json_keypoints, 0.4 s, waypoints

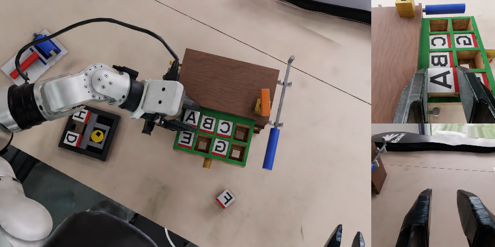R 235 -267 140, 96 17 -20, 17 -99 0, 28. L 280 36 123, 24 -83 -50, -96 -27 0, 27. Camera 146 -27 832, 17 10 -98, 50 -87 0
{"right": {"points": [118.8, -287.4, 164.3, 230.5, -243.7, 140.0, 238.7, -290.6, 140.1]}, "left": {"points": [251.9, 136.1, 183.1, 257.7, 29.7, 123.1, 303.1, 42.6, 123.2]}}

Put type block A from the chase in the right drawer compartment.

{"right": {"points": [119.0, -287.3, 164.4, 230.6, -243.4, 140.2, 238.9, -290.5, 140.2]}, "left": {"points": [250.8, 136.0, 179.9, 269.3, 33.5, 119.4, 288.5, 39.0, 119.3]}}
